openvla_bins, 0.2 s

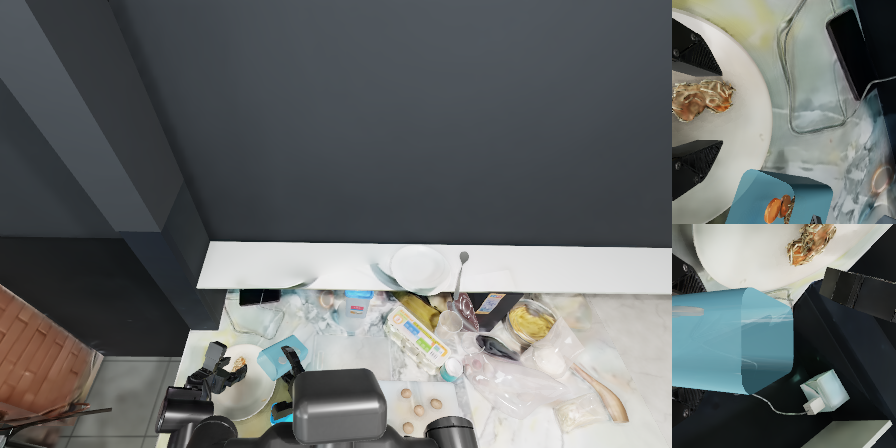R -194 465 1209, -55 -56 62, 37 -83 -43, 59. L -346 489 1172, 22 9 97, 92 32 -24, 60. Camera 1303, 3 -65 -76

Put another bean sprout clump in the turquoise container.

128 128 128 128 128 128 44 120 129 134 124 121 123 148
